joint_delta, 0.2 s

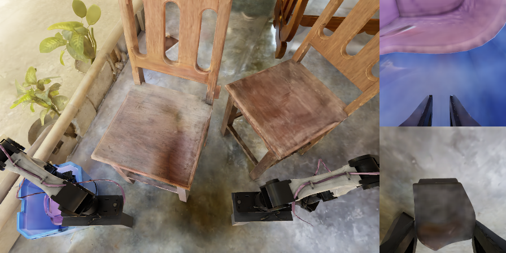R joints -80 164 65 3 2 -36, 44 -579 224, -4 9 -100, -69 -72 -3, 49. L joints 59 168 72 -1 3 -44, 153 549 205, -1 -13 -99, 97 23 -4, 15. Camera -134 -44 1367, 47 -1 -88, -2 -100 0

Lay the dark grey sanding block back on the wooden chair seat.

R518413465429492538495 L504452469494500499499
